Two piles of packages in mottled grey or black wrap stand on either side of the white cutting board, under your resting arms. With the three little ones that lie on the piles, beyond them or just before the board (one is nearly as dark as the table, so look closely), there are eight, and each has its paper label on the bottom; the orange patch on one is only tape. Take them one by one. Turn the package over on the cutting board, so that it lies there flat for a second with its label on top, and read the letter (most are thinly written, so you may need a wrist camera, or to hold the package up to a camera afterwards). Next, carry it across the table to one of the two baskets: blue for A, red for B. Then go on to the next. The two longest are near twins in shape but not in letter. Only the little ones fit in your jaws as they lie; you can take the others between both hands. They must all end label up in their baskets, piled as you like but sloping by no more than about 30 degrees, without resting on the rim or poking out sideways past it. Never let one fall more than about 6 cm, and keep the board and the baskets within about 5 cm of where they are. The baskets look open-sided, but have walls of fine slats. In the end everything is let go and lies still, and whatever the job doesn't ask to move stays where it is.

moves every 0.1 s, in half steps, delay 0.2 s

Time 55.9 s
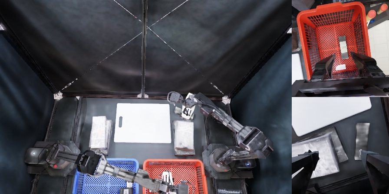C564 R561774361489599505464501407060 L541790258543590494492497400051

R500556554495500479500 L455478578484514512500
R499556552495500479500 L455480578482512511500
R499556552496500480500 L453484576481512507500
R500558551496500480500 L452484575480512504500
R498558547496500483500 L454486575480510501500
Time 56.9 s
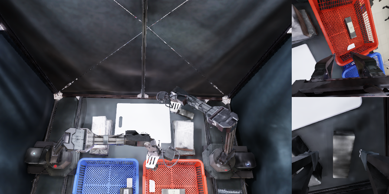C564 R560804380520598494468501405060 L521783289530588464471472408051

R499488510 L456494570478500486500
R502486510 L456494570479498481500
R500486508 L456496570480496480500
R502484510 L456494573482494478500
R500486508 L457496572483492477500
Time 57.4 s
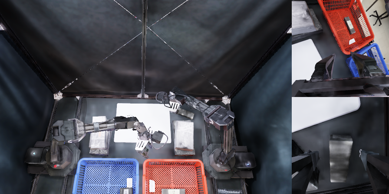C564 R560807381522597494467501405060 L511780304538578451464464414051

R499488504 L454498572485490475500
R500490503 L454500572487486475500
R499490501 L456500573489484474500
R497494500 L456500573491482471500
R500496500 L456502573493482472500
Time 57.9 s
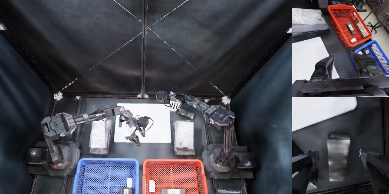C564 R560806382522597495467502406060 L502779319555564447460464415051

L456502573496478472500
L457504572497476470500
L456506573500474470500
L456506573501472472500
L454508575504470474500
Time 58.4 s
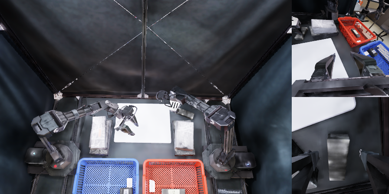C564 R560805382522598495467503406060 L492778334575549456464474410051

L454506575506468476500
L456510573509468478500
L458512565508470483500
L467512551505474486500
L473514543504478490500
